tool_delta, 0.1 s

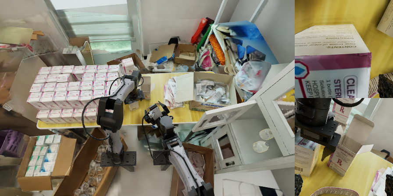R 12 789 392, -39 19 90, 85 -31 43, 93. L -109 877 479, -2 100 3, 95 1 30, 85. Camera 960, -2 87 50, 100 2 0

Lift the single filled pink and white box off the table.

R502501499500501500501 L512492503500499497495
